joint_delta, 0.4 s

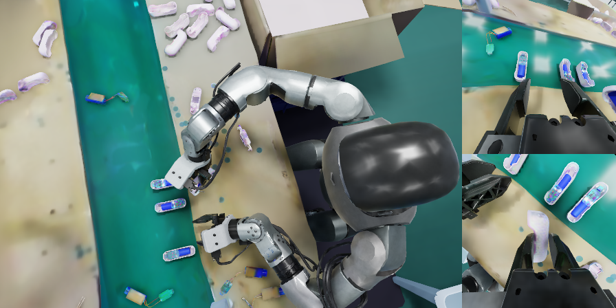R joints -87 -42 60 26 70 67 27, 332 -71 77, 12 43 -90, 66 -71 -25, 21. L joints -51 42 -63 -11 -83 -5 61, 354 62 67, 86 -7 -51, 5 -98 22, 48. Camera 266 48 864, -3 -21 -98, -99 16 0

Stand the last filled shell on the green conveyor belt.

R513479463546525461559479 L555429492448606399528501
